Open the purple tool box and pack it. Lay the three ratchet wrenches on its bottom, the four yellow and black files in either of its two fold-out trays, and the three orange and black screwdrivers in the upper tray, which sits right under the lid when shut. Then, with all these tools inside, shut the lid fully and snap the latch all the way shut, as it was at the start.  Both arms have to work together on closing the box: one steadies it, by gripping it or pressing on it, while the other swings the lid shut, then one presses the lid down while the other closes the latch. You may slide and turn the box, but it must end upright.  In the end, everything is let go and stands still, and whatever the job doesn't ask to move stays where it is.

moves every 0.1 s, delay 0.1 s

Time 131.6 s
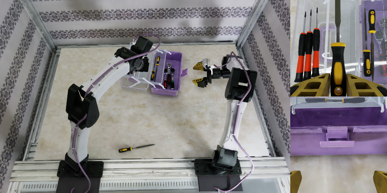C561 R553731413405528513514502599084 L483699404505583556599502488016

L499502504
L500502505
L500502505
L500502504
L501501503
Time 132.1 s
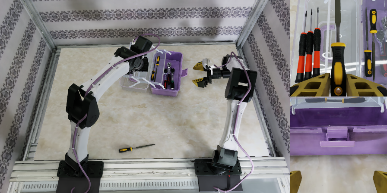C561 R553731413405528513514502599084 L482699405505583556599501489016

L502500502
L502500501
L502499501
L501499502
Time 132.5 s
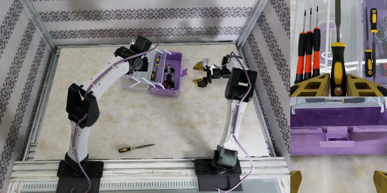C561 R553731413405528513514502599084 L482700405506583555599501488016

L501499502
L501499502
L501499502
L501499502
L501499502
L501499501
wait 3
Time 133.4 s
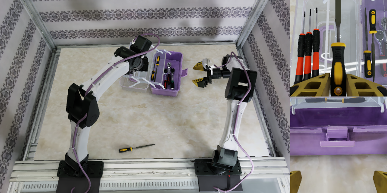C561 R553731413405528513514502599084 L482700405506583556599501488016

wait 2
L501505503
L502510506
L500517505
L497522502
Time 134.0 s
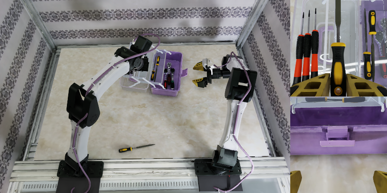C561 R553731413405528513514502599084 L483701406506583556599500488016

L495525499
L494525496
L496515496
L496505495
